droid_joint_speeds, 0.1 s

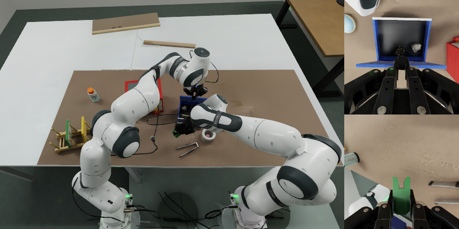R joints 38 -9 1 -141 56 136 -1, 321 27 135, -17 61 -78, -5 -79 -61, 25. L joints -32 24 -17 -76 9 101 139, 510 -75 231, 3 0 -100, 11 99 0, 13. Camera -143 49 1130, 51 0 -86, 0 -100 -1

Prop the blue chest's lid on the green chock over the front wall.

[-0.19, 0.02, -0.24, -0.03, 0.32, -0.33, 0.38, 1.00, 0.00, 0.00, 0.00, 0.00, 0.00, 0.00, 0.00, 1.00]
